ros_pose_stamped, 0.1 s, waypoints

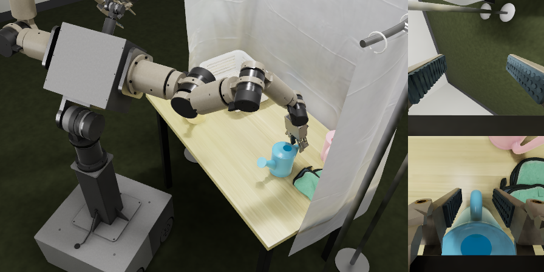R 356 -802 98, 22 -14 -97, -53 -85 0, 42. L 600 128 314, 60 -18 -78, -65 47 -60, 75. Base. Camera -847 -938 1349, 63 29 -72, 42 -91 0
right_pose: {position: {x: 0.3563, y: -0.8017, z: 0.0984}, orientation: {x: 0.953, y: -0.274, z: 0.127, w: 0.036}}
right_gripper: {position: 0.0421}
left_pose: {position: {x: 0.5998, y: 0.1276, z: 0.3138}, orientation: {x: -0.458, y: 0.825, z: -0.236, w: 0.233}}
left_gripper: {position: 0.0755}
base: {forward: 0.0000, left: 0.0000, turn_left: 0.000}

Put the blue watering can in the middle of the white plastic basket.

right_pose: {position: {x: 0.3572, y: -0.8018, z: 0.0953}, orientation: {x: 0.951, y: -0.276, z: 0.132, w: 0.040}}
right_gripper: {position: 0.0420}
left_pose: {position: {x: 0.6000, y: 0.1282, z: 0.3138}, orientation: {x: -0.457, y: 0.827, z: -0.234, w: 0.231}}
left_gripper: {position: 0.0756}
